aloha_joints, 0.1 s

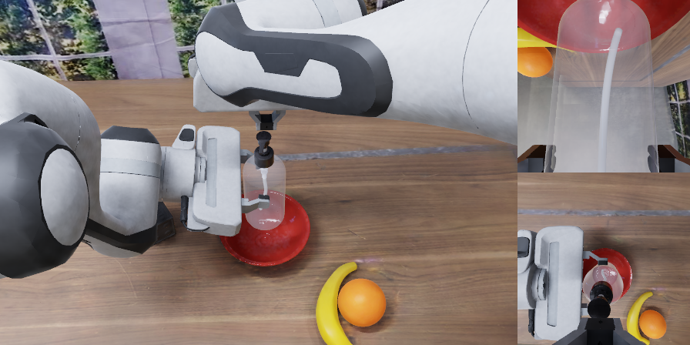R joints 10 14 16 -104 -2 117 71, 564 12 312, -1 2 -100, 1 -100 -2, 0. L joints 10 35 -16 -113 -81 107 11, 569 18 171, -1 -99 -17, 100 -2 1, 66. Camera 2 52 869, 64 -3 -76, -5 -100 0
[0.183, 0.613, -0.284, -1.972, -1.418, 1.868, 0.191, 0.85, 0.167, 0.249, 0.283, -1.812, -0.043, 2.048, 1.236, 0.00]

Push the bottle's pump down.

[0.184, 0.604, -0.286, -1.987, -1.423, 1.867, 0.198, 0.33, 0.180, 0.255, 0.280, -1.811, -0.079, 2.057, 1.269, 0.00]
